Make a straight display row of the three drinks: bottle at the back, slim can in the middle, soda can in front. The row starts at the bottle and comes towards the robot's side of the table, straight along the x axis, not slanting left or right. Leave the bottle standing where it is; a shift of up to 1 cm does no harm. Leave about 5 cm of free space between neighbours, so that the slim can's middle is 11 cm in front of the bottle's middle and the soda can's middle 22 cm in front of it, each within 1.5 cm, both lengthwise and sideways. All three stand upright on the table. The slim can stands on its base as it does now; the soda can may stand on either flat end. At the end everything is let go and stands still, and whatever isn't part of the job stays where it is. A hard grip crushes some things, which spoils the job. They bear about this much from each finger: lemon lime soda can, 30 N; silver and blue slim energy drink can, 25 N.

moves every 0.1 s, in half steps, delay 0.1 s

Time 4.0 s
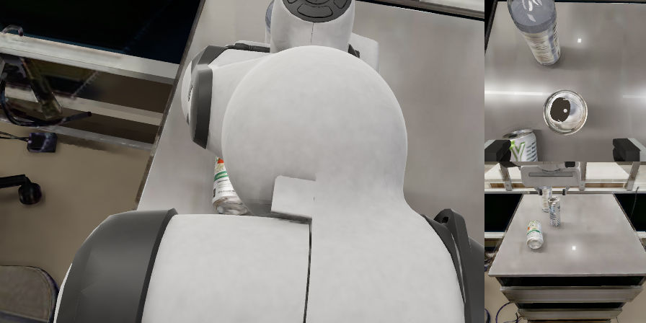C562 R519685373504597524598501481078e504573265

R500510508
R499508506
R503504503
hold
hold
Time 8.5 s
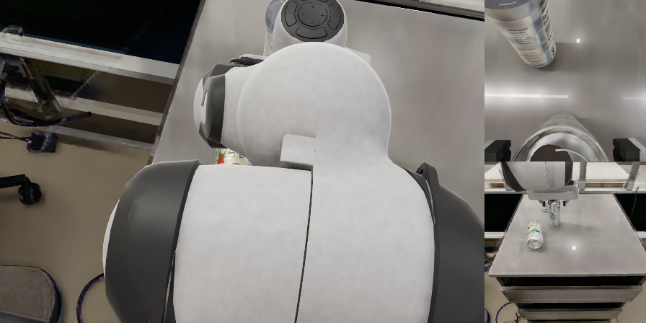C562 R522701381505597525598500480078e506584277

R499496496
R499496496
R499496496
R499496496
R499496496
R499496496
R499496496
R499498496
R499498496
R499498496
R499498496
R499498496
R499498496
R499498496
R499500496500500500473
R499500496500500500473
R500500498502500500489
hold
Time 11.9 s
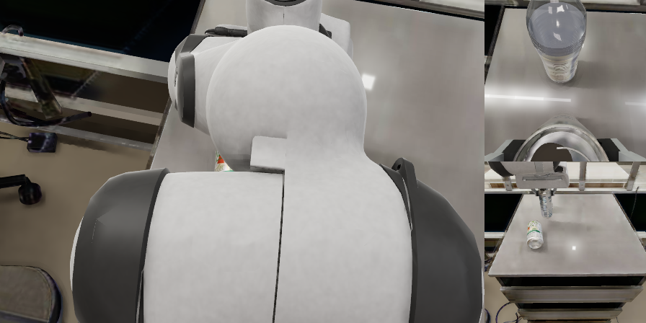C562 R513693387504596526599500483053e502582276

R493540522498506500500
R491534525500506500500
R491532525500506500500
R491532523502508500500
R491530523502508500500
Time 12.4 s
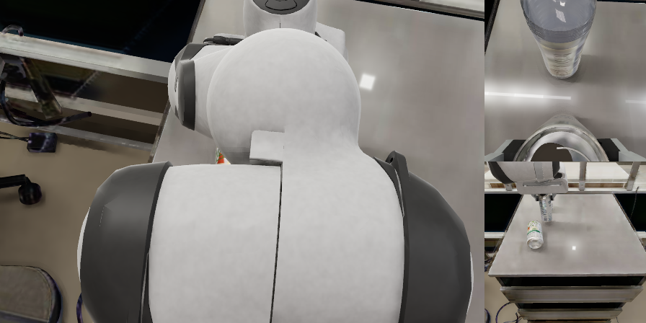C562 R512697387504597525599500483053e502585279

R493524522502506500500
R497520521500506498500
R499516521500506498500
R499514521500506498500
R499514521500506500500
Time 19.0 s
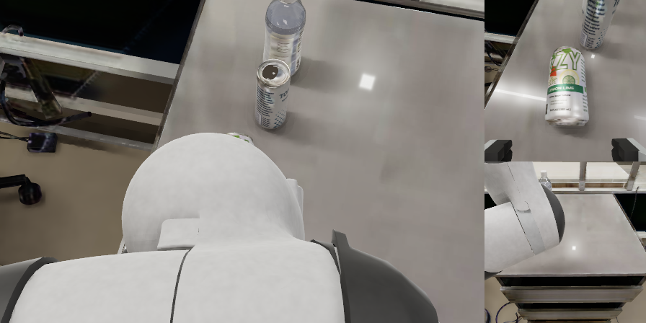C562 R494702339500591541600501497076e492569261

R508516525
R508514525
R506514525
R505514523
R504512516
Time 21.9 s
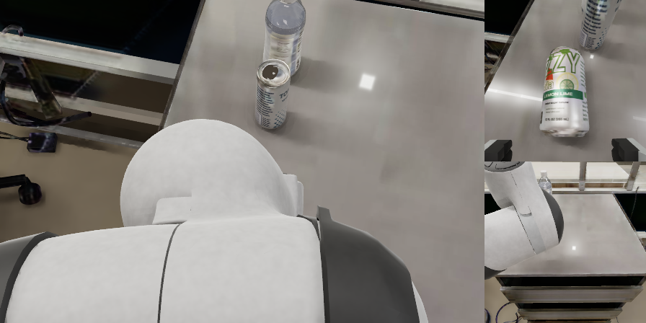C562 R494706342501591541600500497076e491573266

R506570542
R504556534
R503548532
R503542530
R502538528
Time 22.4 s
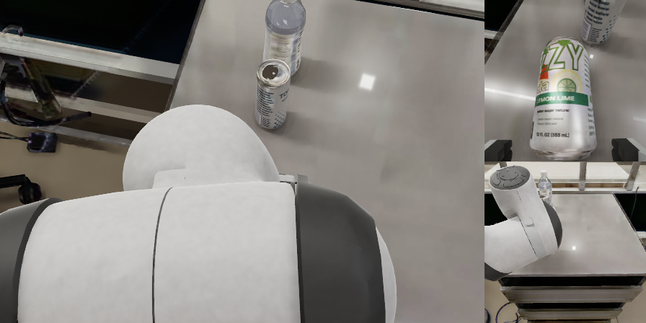C562 R495713346502591542600499497076e490579273

R504538526
R504540526
R504542526
R503540524
R503534522
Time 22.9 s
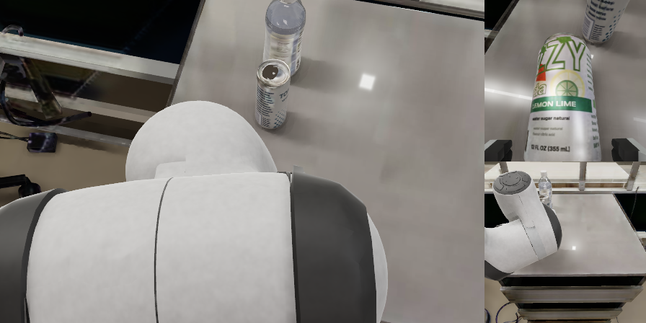C562 R495716347502591542600499497076e489581275

R503528520
R502524518
R502522516
R502522516
R501522514
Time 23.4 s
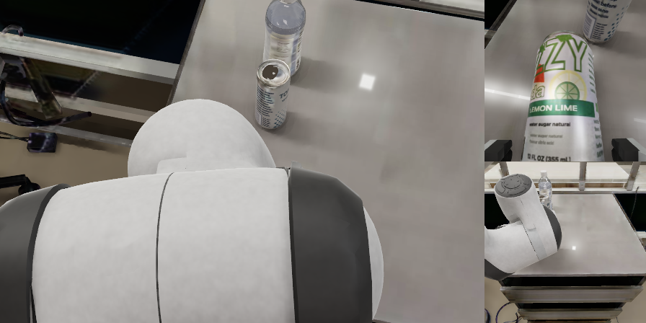C562 R495717348502591542600499497076e489583277

R502518510
R499510506
hold
R498496500
R498492499
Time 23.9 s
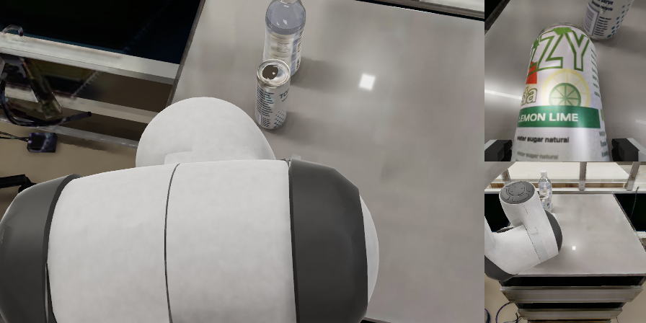C562 R495720350501590543600500497076e490586280

R499492496
R499492496
R499492496
R499492496
R499492496
R499494496
R499494496
R501496494
R500498492
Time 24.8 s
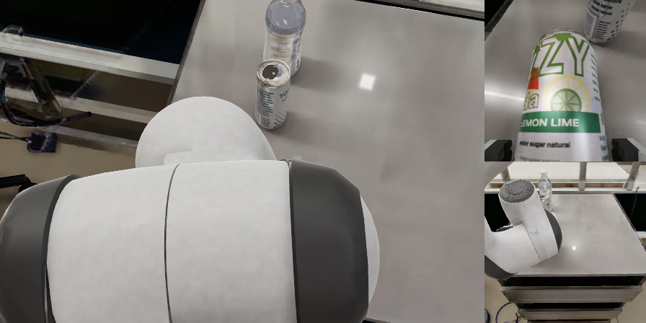C562 R495720351501590543600500497076e490586279

R501500494
R501500496
hold
hold
R500500500498500500486
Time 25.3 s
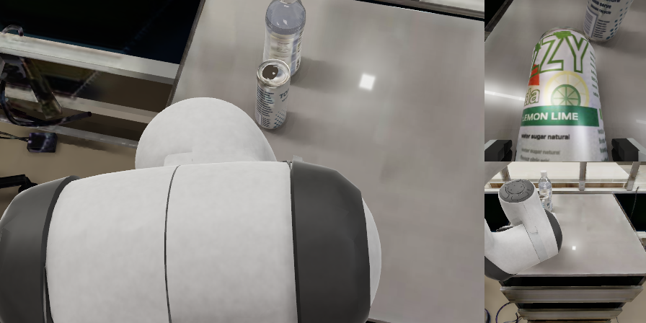C562 R495719350501590543600500497076e490585279

R500500500498500500486
hold
hold
hold
hold
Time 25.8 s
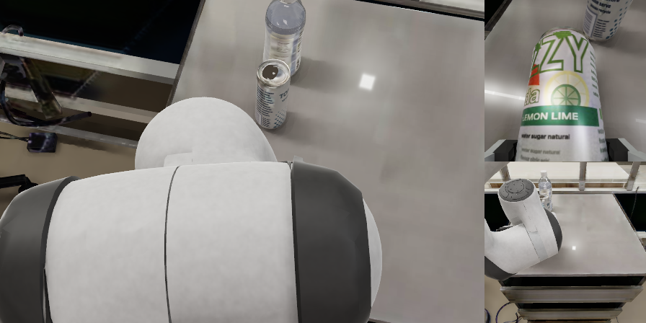C562 R495719350501591542600500496064e490585279

hold
hold
hold
hold
hold
R500476502493492497500
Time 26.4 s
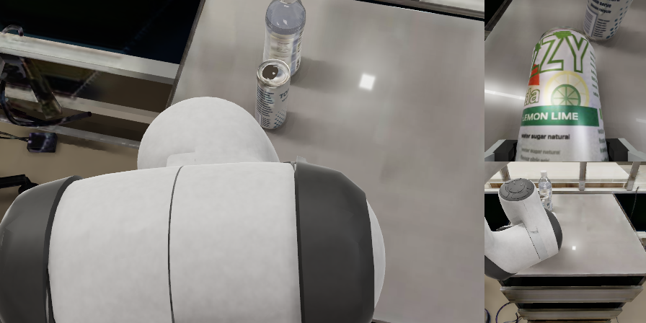C562 R495719350501591542600500497064e492583277

R500452502485482495500
R503432505476474493500
R510418508473468490500
R515420511472462486500
R517432510472458484500
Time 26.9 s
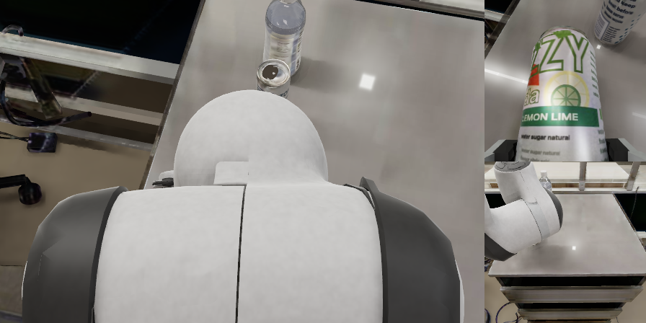C562 R495710349500596527599497511064e499576270

R509450510472458484500
R503464512470456486500
R499474515470458486500
R497476515469458489500
R496478517469458489500
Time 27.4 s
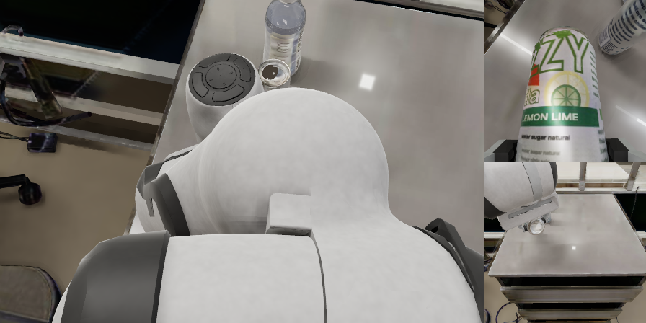C562 R498700350508599507592490537064e504571263

R496480519469458489500
R496482519470458486500
R497486521472458484500
R495494524473458482500
R491502525473458482500
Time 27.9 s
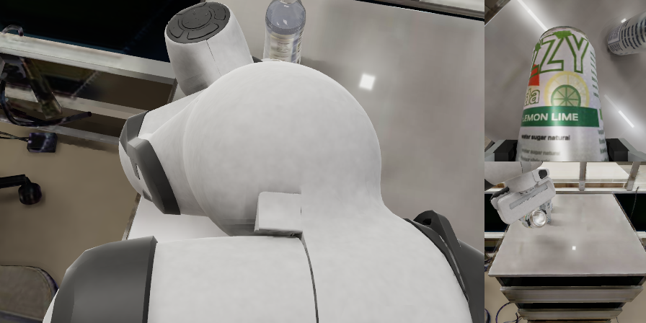C562 R501694350520598492581488557064e503571263

R492510528475456479500
R493516530475456479500
R495522532474458477500
R495524532476458477500
R495526532476458475500
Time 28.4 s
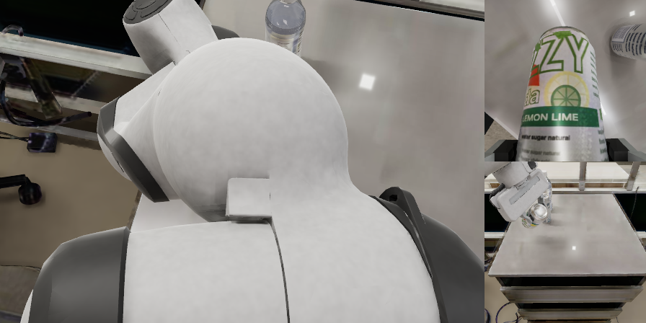C562 R503691352540590485563485576064e500573266

R495526532476458475500
R495528530477458472500
R495528530477458472500
R495530530477458472500
R494532528477458472500
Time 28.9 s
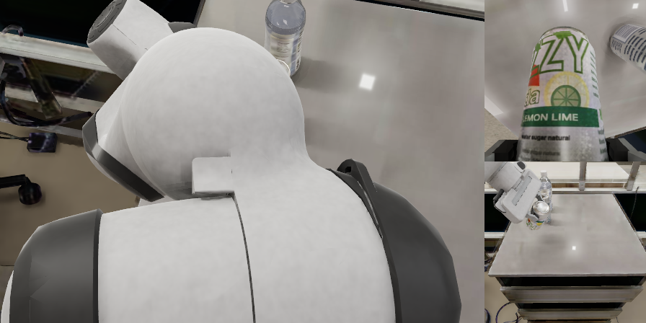C562 R506691355564576488537483592064e496577271

R494532528477458472500
R494534528477460470500
R494534526477460470500
R494536526477460470500
R493538524477460470500
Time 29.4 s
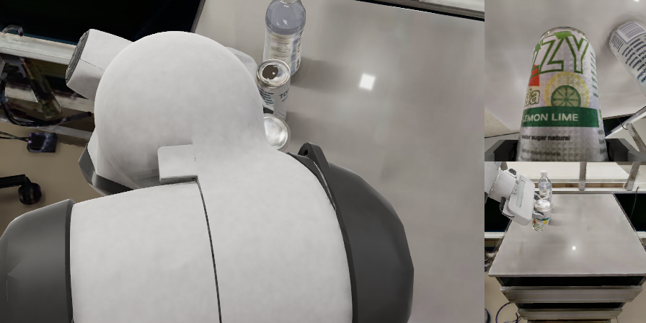C562 R508691359579561498513486598064e493580274

R495538524477462470500
R491536516479472478500
R491536514481474480500
R491536514481472480500
R490534510482478486500
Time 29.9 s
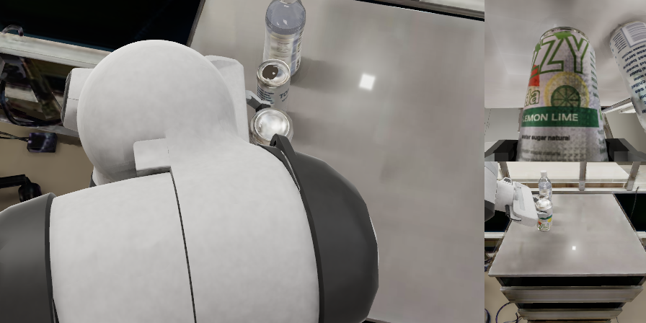C562 R510692363589545511491493599064e489583277

R488534503484486491500
R485532499487492497500
R485528499487494499500
R485528499487494499500
R485528499488494501500
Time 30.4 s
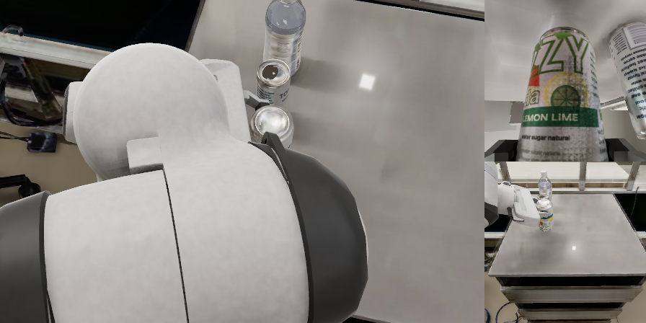C562 R510693363590542514487496599064e488584278

R487526499490496500500
R490522500494498501500
R495514503
R499506504
R501500504
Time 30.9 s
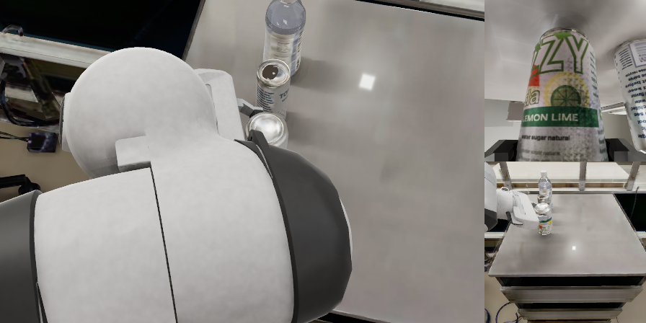C562 R508697363590541514484501599064e487586279

R500498502
hold
hold
R499502494
R499500496
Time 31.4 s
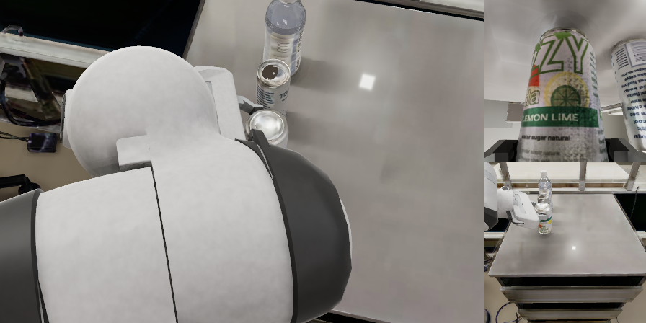C562 R508696363590542514484500599064e487586279

R499500496
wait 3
R500504498
R498510499
R498512499
R495518497
R495522497
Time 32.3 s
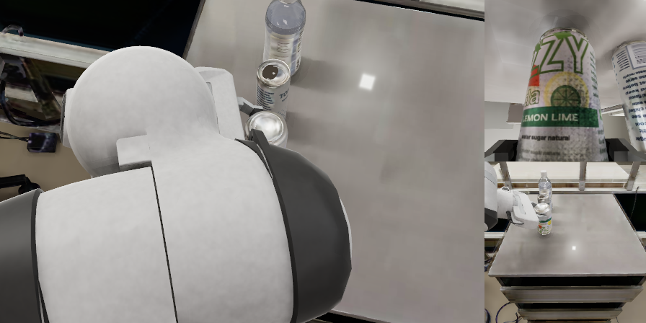C562 R508697363589542514485500599064e487586280

R495522497
R496524499
R494526501
R495524503
R495524505
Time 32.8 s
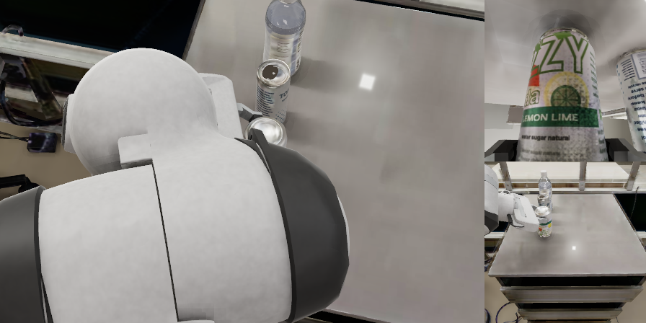C562 R508700362589543513484502599064e487587280

R495526505
R497522505
R497518505
R497512505506502499500
R497510505506502499500
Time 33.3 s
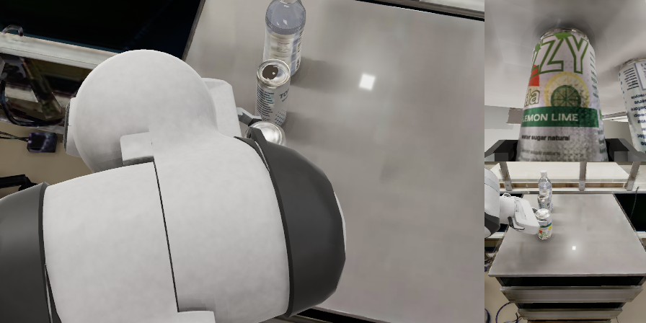C562 R508702362589543513484503599064e487589282

R497510505506502499500
R497510503506502499500
R499510502
R498510500
R500500500500500500500
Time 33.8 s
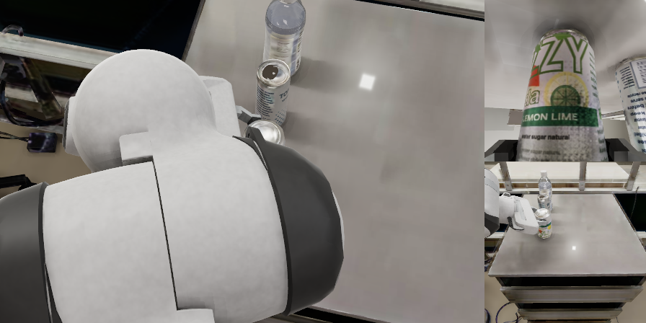C562 R507702363589543513485500599064e486589282

hold
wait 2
R500500500500500500515
R500500500500500500515
R500500500500500500509
hold
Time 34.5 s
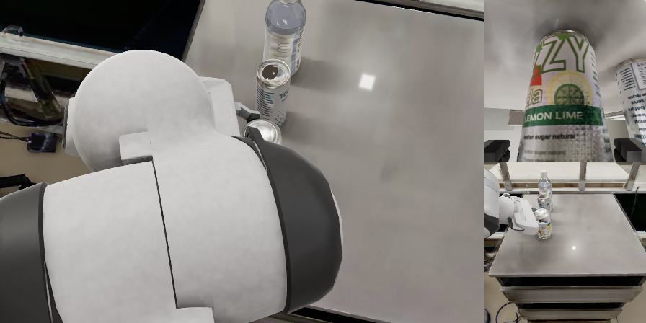C562 R507703363589543513485501599079e486590282

R500494502
R500494500
R500496500
R500496498
R500496498
R501496498
R476480495
R453464490500502502500
R423438485499504504500
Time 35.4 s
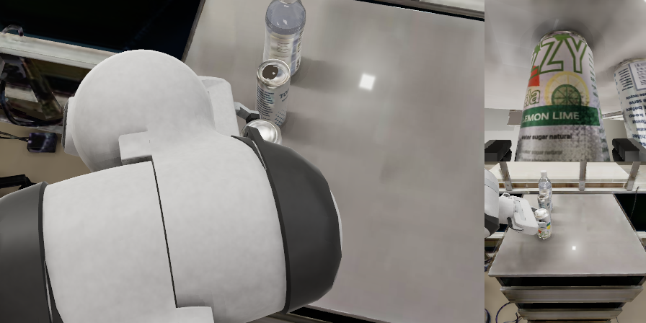C562 R506703363589543513485500599077e486589282

R405414481499508506500
R400396478496510509500
R404388477494510512500
R421394479493510512500
R436404482493512512500
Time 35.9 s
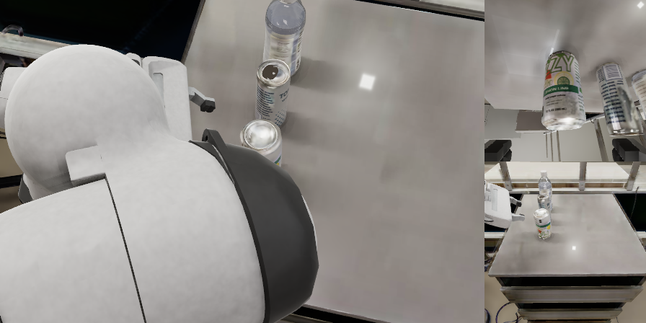C562 R486687361586550508492497600077e482583276

R464436486494508508500
R486464491493504504500
R500486492492502500500
R506496490491500498500
R506498490491500498500
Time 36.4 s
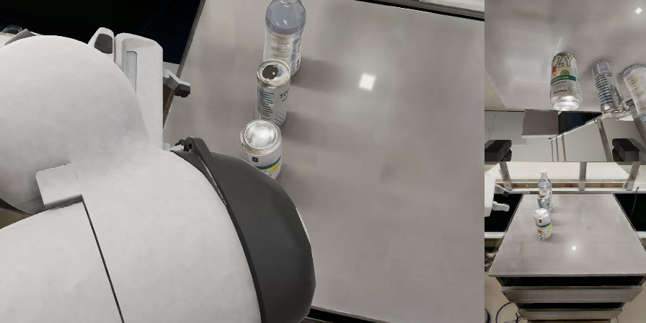C562 R481679360584554506495497600077e481579272

R506498492491500498500
R504498493494500499500
R503498495
hold
hold
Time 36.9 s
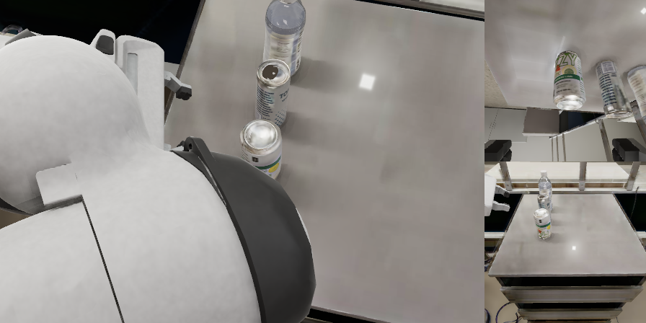C562 R481679359585553504495500600077e481579272

hold
hold
hold
hold
hold
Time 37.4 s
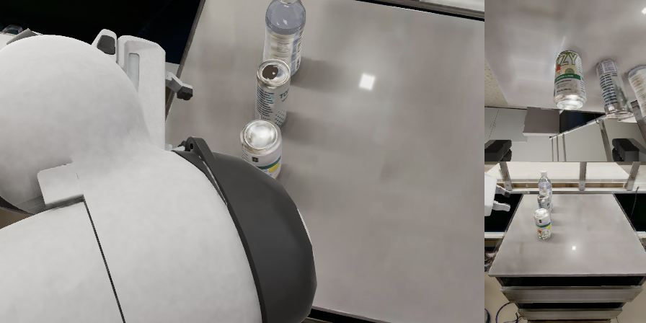C562 R482679359585553504495501600077e481579272

hold
hold
hold
hold
hold
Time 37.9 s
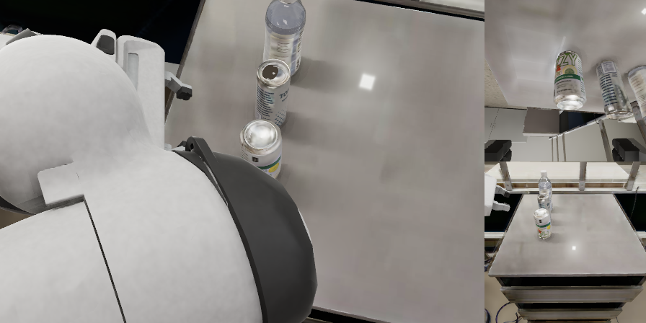C562 R482679359585553504495501600077e481579272

hold
hold
hold
hold
hold
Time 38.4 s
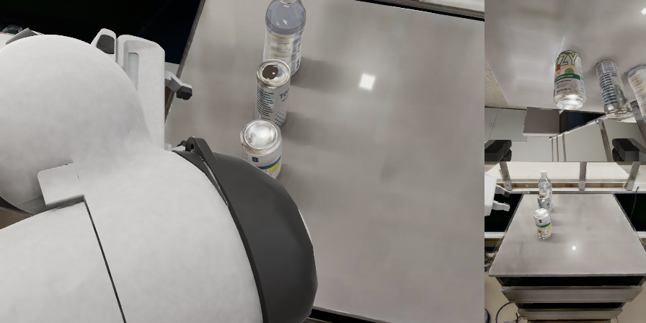C562 R482679359585553504495500600077e481579272

done
